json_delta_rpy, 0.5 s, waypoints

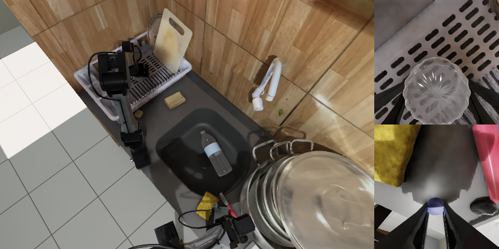R 189 -239 163, 3 -2 -100, 91 -42 4, 29. L 123 641 185, 14 39 -91, 94 -34 0, 98. Camera 76 -189 1110, 18 42 -89, 92 -39 0

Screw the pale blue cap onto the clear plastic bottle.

{"right": {"position": {"x": 1.1, "y": 4.1, "z": 28.4}, "rotation": {"roll": 0.7, "pitch": -0.6, "yaw": 1.3}, "grip": 0.22}, "left": {"position": {"x": -1.1, "y": -10.0, "z": 35.0}, "rotation": {"roll": -1.1, "pitch": 0.5, "yaw": 0.0}, "grip": 1.00}}
